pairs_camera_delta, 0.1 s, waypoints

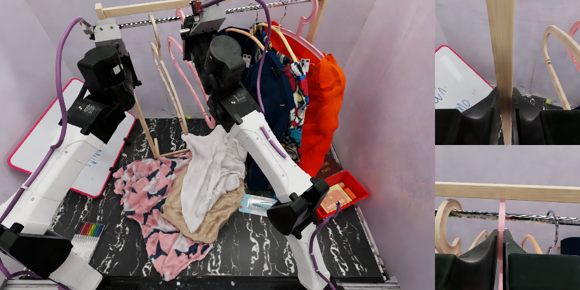R -76 -288 536, -37 -91 18, 91 -32 25, 6. L -259 -209 599, -31 -73 61, 95 -24 19, 12. Camera 788, -1 -63 -78

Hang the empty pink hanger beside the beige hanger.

R: position x=-2 y=+2 z=+2 rotation rx=-0.7 ry=+0.4 rz=-0.6 grip=-6 | L: position x=+0 y=+1 z=+0 rotation rx=-0.1 ry=+0.2 rz=-0.3 grip=-12
